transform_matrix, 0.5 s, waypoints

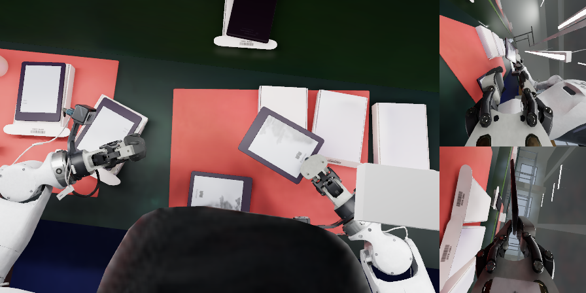R 328 -177 162, 69 72 -7, -9 19 98, 9. L 314 189 182, 41 -91 0, -23 -11 97, 31. Camera 184 0 1004, 18 2 -98, 12 -99 0
right matrix: -0.716 -0.094 0.692 0.328 0.669 0.190 0.719 -0.177 -0.199 0.977 -0.074 0.162; gripper: 0.009
left matrix: 0.881 -0.232 0.412 0.314 0.398 -0.107 -0.911 0.189 0.255 0.967 -0.002 0.182; gripper: 0.031

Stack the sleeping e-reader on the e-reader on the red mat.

right matrix: -0.818 -0.216 0.533 0.319 0.523 0.109 0.846 -0.109 -0.241 0.970 0.023 0.177; gripper: 0.000
left matrix: 0.919 -0.269 0.287 0.314 0.288 -0.038 -0.957 0.163 0.269 0.962 0.043 0.185; gripper: 0.032
